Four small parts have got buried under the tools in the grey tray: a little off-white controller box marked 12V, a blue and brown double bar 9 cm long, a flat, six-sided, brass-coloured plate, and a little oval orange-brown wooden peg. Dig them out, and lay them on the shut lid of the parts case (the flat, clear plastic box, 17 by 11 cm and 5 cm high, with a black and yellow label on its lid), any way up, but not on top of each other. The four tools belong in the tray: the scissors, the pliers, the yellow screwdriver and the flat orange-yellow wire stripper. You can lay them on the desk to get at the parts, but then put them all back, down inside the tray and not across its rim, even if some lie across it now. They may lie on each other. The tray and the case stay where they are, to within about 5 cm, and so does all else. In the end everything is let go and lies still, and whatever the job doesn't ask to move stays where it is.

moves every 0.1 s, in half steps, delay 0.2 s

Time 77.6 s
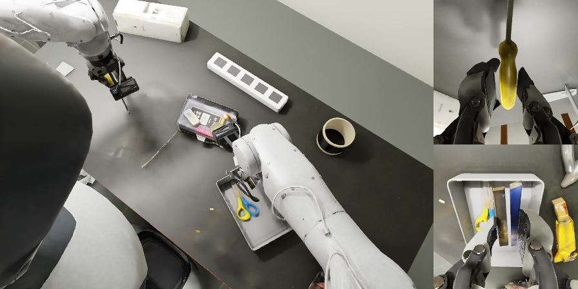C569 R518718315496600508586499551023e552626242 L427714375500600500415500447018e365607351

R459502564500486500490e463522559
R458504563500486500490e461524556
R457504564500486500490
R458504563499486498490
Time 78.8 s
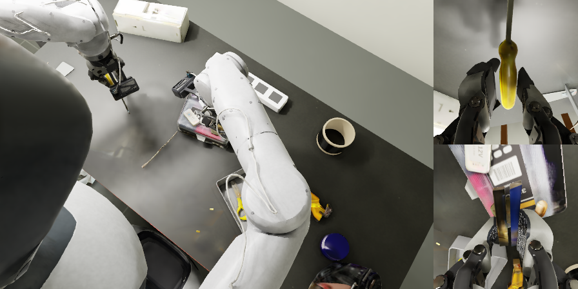C569 R498718350494600506566500575023e523633274 L427714375500600500415500447018e365607351

R472518536
R478520528
R480518524
R484514519
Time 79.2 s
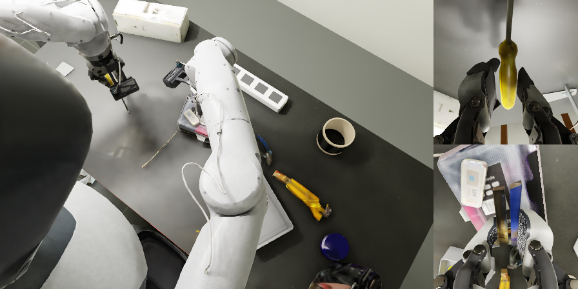C569 R492720360494600505561500579023e505638281 L427714375500600500415500447018e365607351

R485512513e424520506
R488508508
R492510503
R497512502
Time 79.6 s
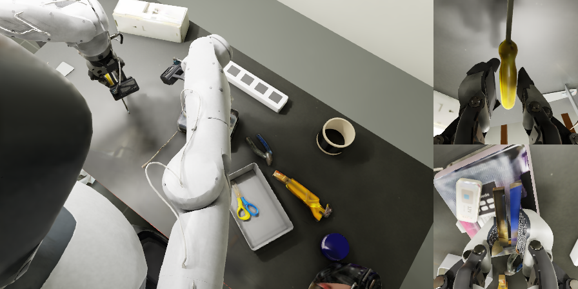C569 R490722363494600506562499579023e493641282 L427714375500600500415500447018e365607351

R498516501
R498514501
R498512501
R497510502
